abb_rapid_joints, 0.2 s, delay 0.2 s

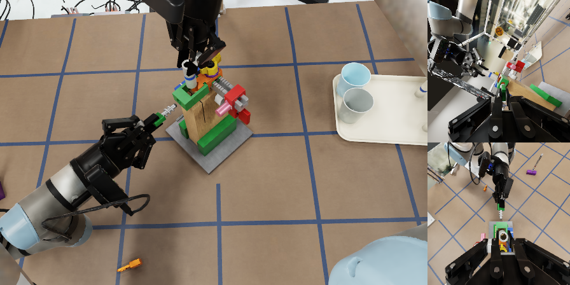R joints 109 -62 56 284 -73 246, 550 40 326, -25 24 -94, 74 67 -3, 23. L joints -75 -124 -141 -276 27 -299, 479 115 245, 67 -74 0, -39 -35 -85, 10. Camera 170 -22 809, 41 3 -91, -2 -100 -4
T_ROB_R: MoveAbsJ [109.3,-61.8,56.2,284.3,-72.9,246.1], vmax, fine, tool0;
T_ROB_R: g_MoveTo 22.8;
T_ROB_L: MoveAbsJ [-74.8,-124.2,-141.3,-276.2,27.2,-299.4], vmax, fine, tool0;
T_ROB_L: g_MoveTo 10.4;

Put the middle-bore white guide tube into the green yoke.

T_ROB_R: MoveAbsJ [109.3,-62.4,57.8,282.7,-73.0,246.1], vmax, fine, tool0;
T_ROB_R: g_MoveTo 0.4;
T_ROB_L: MoveAbsJ [-75.5,-124.9,-140.7,-275.3,28.3,-300.0], vmax, fine, tool0;
T_ROB_L: g_MoveTo 0.0;
